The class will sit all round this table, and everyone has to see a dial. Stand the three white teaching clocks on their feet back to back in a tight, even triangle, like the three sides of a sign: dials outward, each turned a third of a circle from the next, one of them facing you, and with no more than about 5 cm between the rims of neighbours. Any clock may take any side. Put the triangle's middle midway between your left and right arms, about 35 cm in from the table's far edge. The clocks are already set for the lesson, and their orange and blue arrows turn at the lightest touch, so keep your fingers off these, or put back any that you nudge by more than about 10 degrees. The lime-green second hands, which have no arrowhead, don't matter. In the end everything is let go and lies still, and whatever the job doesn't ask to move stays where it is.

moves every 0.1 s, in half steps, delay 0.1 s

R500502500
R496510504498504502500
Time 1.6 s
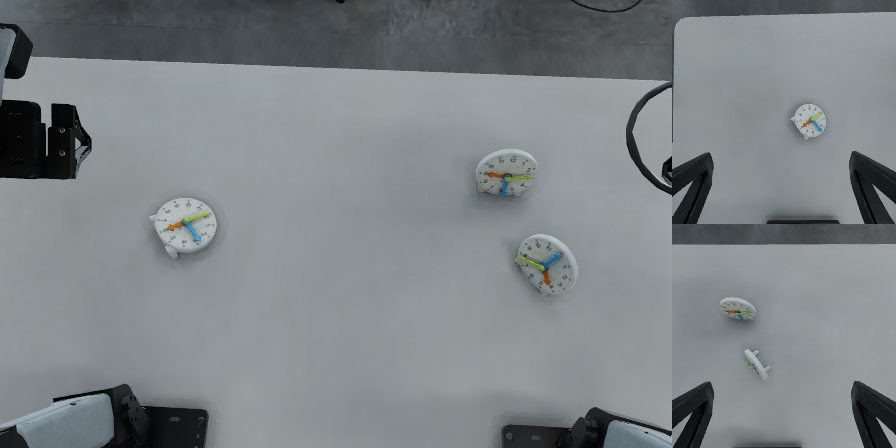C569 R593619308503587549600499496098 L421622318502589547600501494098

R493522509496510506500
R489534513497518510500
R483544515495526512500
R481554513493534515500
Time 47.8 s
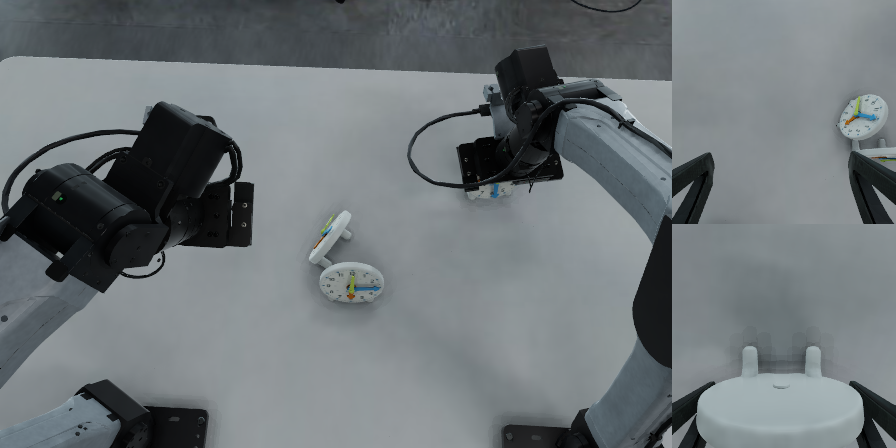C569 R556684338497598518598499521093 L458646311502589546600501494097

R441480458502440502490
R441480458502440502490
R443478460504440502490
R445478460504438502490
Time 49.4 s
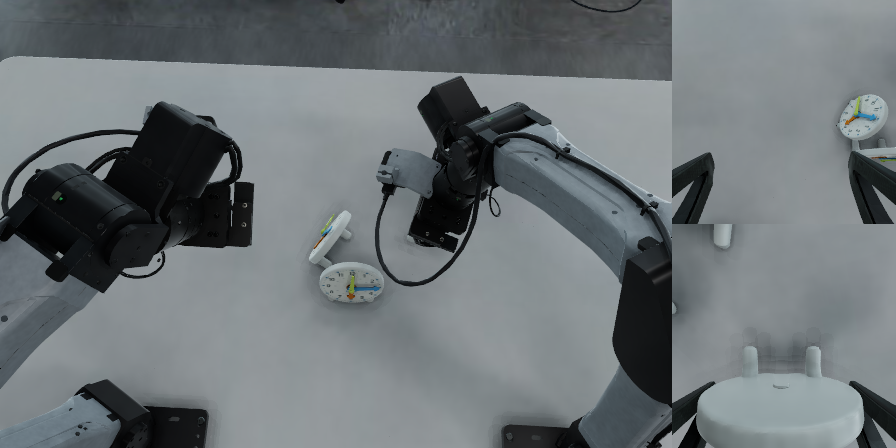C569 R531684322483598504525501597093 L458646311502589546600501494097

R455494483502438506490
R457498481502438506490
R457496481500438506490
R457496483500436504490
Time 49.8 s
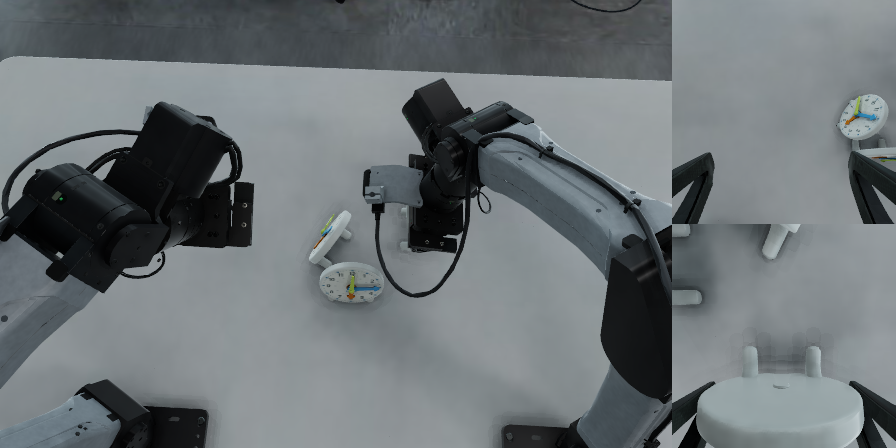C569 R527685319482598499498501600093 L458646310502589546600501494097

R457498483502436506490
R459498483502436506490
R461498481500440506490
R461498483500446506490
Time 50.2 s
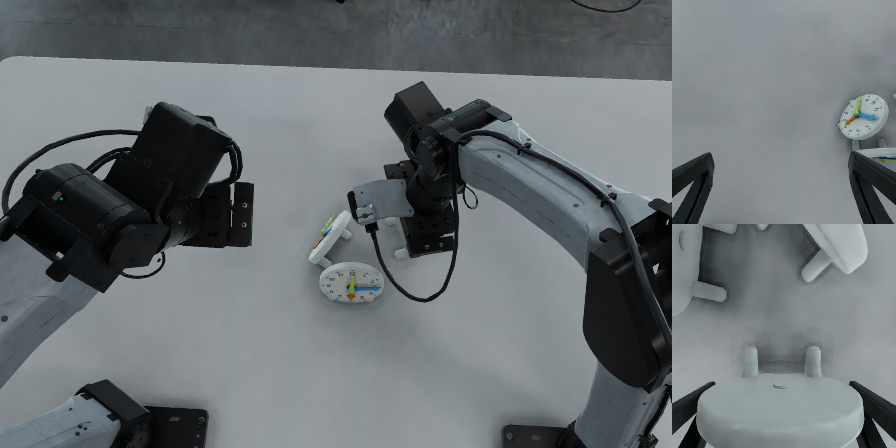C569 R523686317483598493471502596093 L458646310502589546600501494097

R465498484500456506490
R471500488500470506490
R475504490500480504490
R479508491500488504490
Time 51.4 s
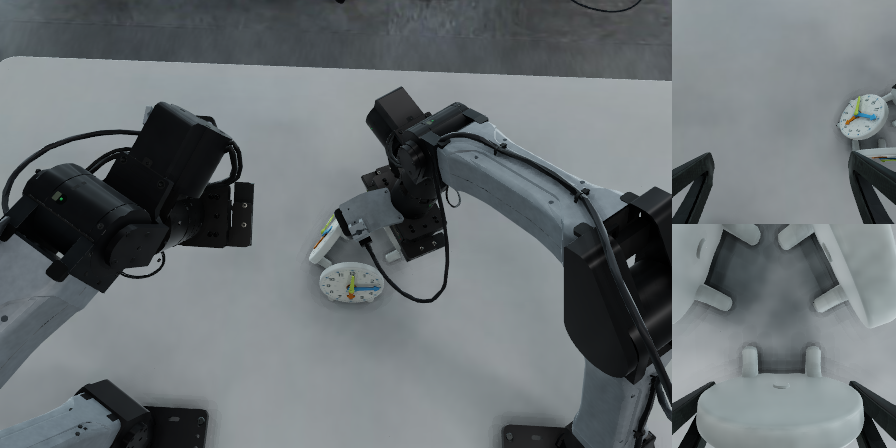C569 R519688317482598492456499590093 L458646310502589546600501494097

R493506482496494500490
R497506486
R499504492
R502502496
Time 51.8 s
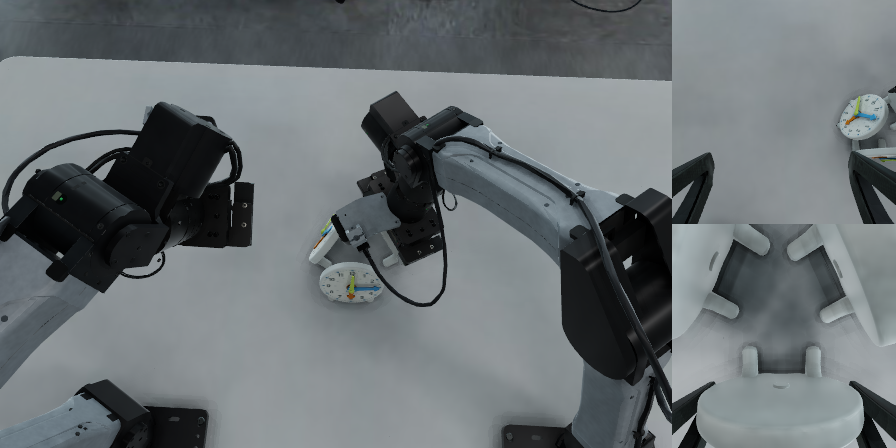C569 R518689315482598490453500588093 L458646310502589546600501494097

hold
hold
hold
R500500500500500500514
R500500500500500500507
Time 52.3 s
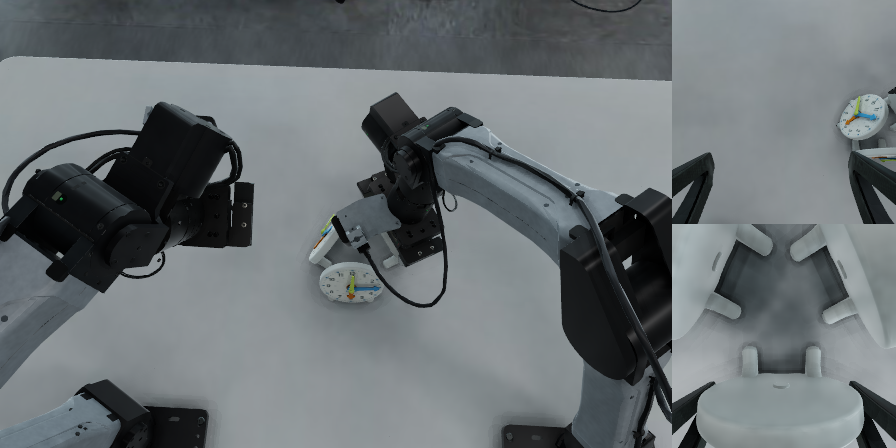C569 R518689315482598490453500588093 L458646310502589546600501494097

R500500500500500500506
hold
hold
hold
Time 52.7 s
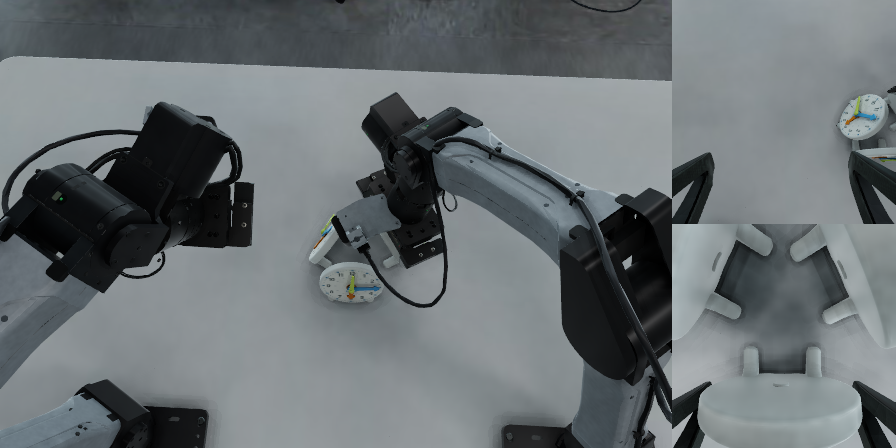C569 R518689315482598490453500588098 L458646310502589546600501494097

R500482500502500502500
R500464500506500506500
R498438502513500509500
R498414504519500513500
R496390506525500516500
R496384506525500518500
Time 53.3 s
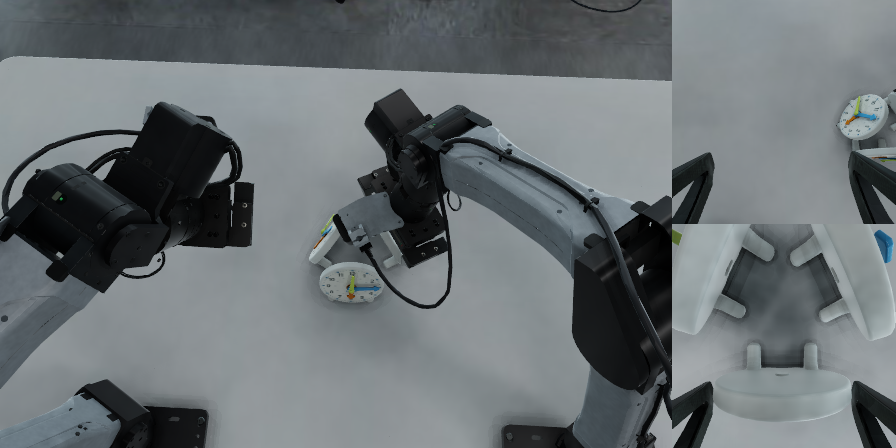C569 R518682315478598495453494588098 L458646311502589546600501494097

R514388497515514511500
R531390490502526506500
R551392490498538506500
R562388500503548510500
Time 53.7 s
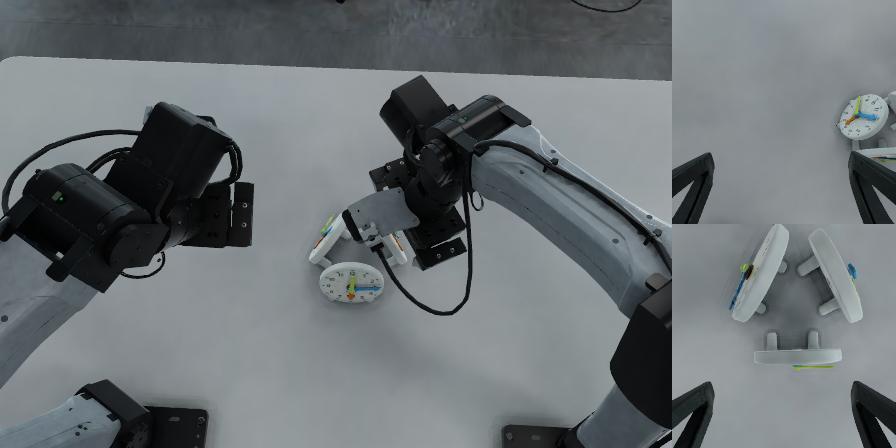C569 R522670310479598494459497591098 L458646311502589546600501494097

R576388497503552510500
R578392491501554510500
R579398489501550510500
R579400489503548510500
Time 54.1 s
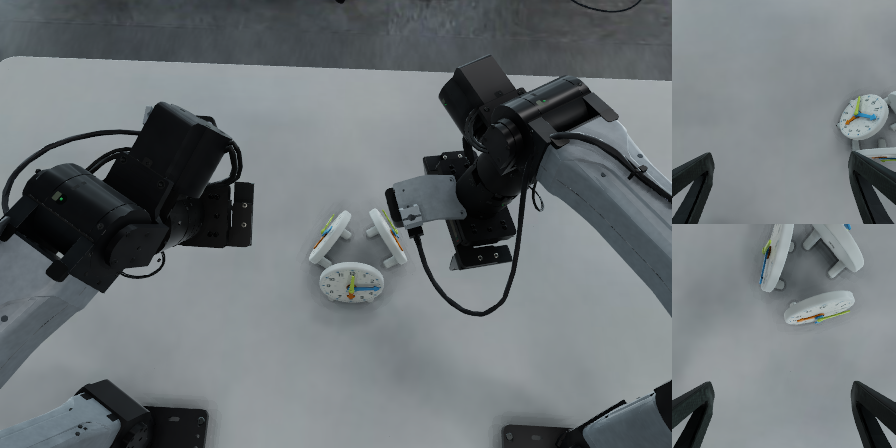C569 R536658305477597493483504598098 L458646311502589546600501494097

R550420499507534510500
R521442509513520509500
R505460512513512507500
R503466510510508505500
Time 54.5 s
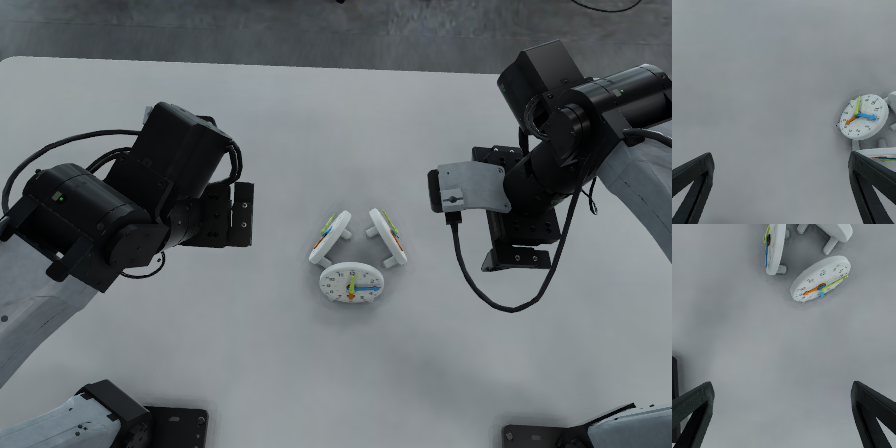C569 R542652304475597494494505600098 L458646311502589546600501494097

R503466510510508505500
R503466512510508505500
R505470510510506505500
R504480506508504503500
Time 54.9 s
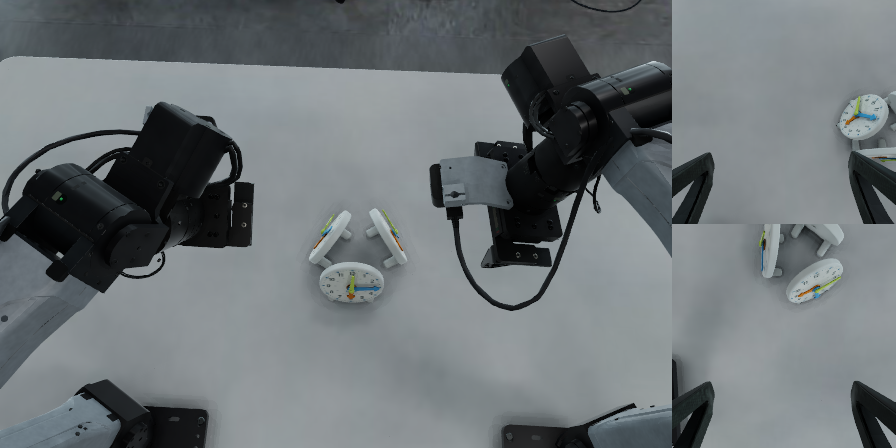C569 R542649305473596498497501600098 L458646311502589546600501494097

R502490502
hold
hold
hold
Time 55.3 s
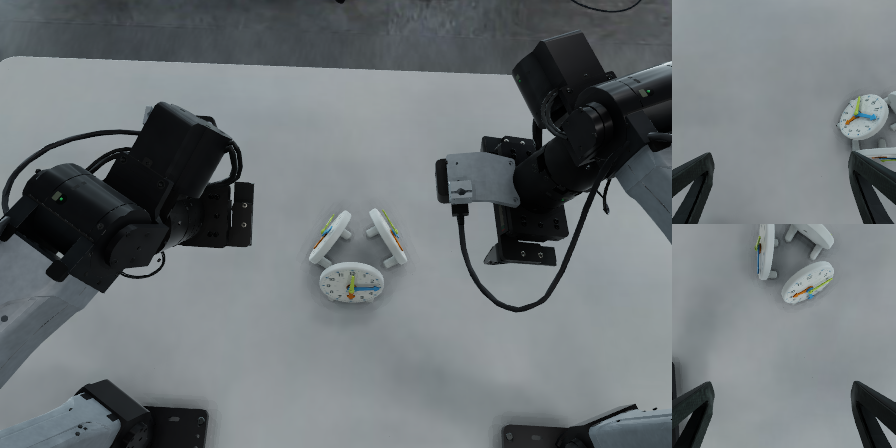C569 R543648305473596500498500600098 L458646311502589546600501494097

hold
hold
hold
hold
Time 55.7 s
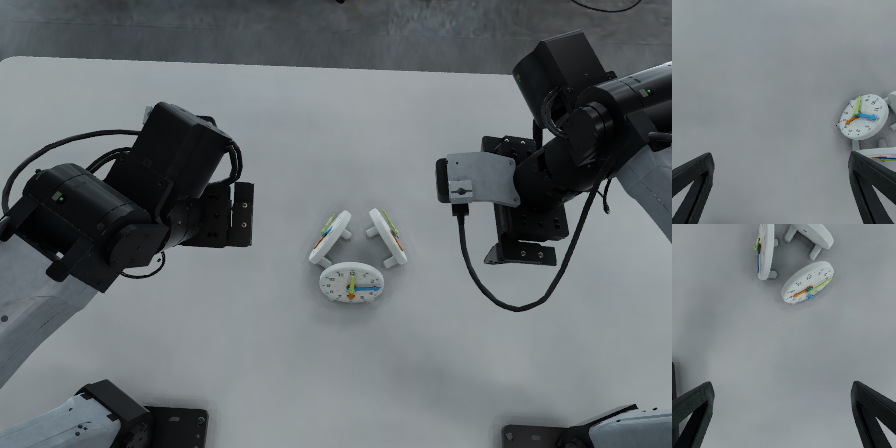C569 R543648305473596500498500600098 L458646311502589546600501494097

hold
hold
hold
hold
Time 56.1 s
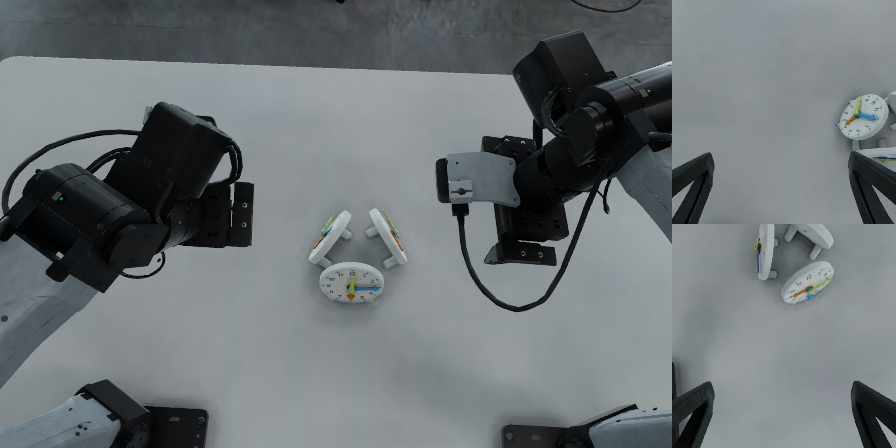C569 R543648305473596500498500600098 L458646311502589546600501494097

hold
hold
hold
hold
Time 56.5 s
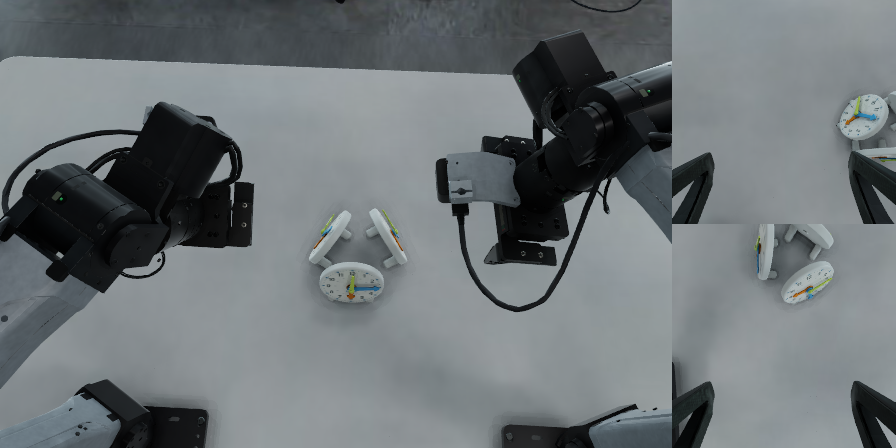C569 R543648305473596500498500600098 L458646311502589546600501494097

done
